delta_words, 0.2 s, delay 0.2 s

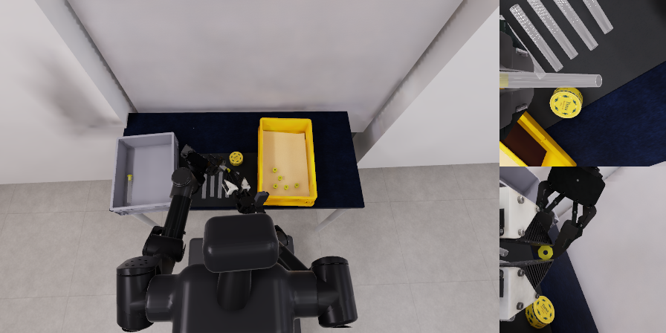R -88 1212 491, -46 18 87, 79 54 30, 22. L -121 1230 526, 25 91 34, 51 -42 75, 19. Camera 1385, 1 92 39, 100 -1 0

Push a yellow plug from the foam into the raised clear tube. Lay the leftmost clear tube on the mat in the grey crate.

R left 8 down 4 away 4 tipaway 0 close 12 L left 4 down 1 away 1 tipaway 0 close 12
